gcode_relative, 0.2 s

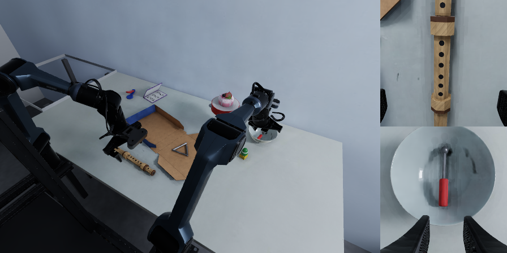R 545 -373 109, 39 -9 -91, -16 -99 3, 29. L 186 28 94, 8 -3 -100, -100 5 -8, 100. Camera -109 -429 657, 63 39 -67, 52 -85 0

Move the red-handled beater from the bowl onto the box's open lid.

T1 G91 G1 X4.9 Y0.3 Z-8.0 A0.2 B0.0 C0.1 S30.2
T2 G91 G1 X0.0 Y-0.4 Z-6.1 A0.0 B0.0 C-0.4 S58.6
